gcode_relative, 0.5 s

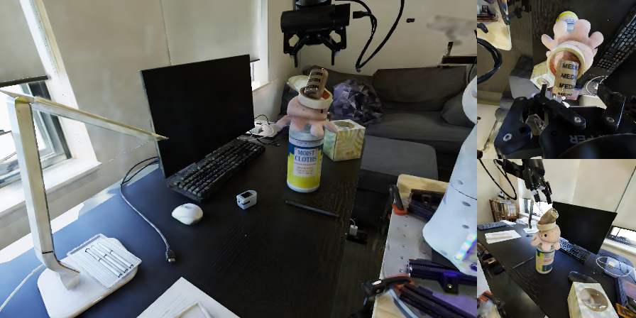R 387 -120 390, 6 -45 -89, 97 24 -6, 88. Camera 161 606 483, 50 -74 -44, -84 -54 -5

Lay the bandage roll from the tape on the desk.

G91 G1 X-0.5 Y-9.5 Z-4.6 A-2.4 B-2.1 C-7.1 S88.4
